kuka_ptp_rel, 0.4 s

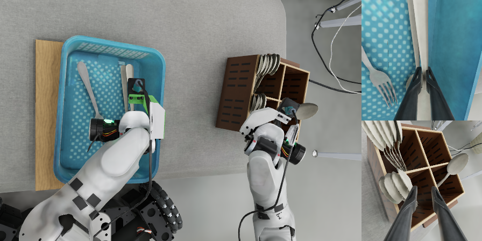R joints -15 -42 10 -19 -10 -38 87, 285 -338 169, 48 -70 -53, -50 -71 49, 19. L joints -43 -5 -47 26 -44 44 55, 294 -44 65, 32 -28 -91, -4 -96 28, 7. Camera 312 193 716, -5 -47 -88, -1 -88 48

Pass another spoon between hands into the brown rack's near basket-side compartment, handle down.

R: PTP_REL {A1 1.48, A2 26.76, A3 -16.92, A4 -13.28, A5 -18.29, A6 28.94, A7 2.78}
R: GRIP(20.9)
L: PTP_REL {A1 1.18, A2 0.37, A3 2.02, A4 -4.25, A5 3.17, A6 0.26, A7 3.43}
L: GRIP(0.0)
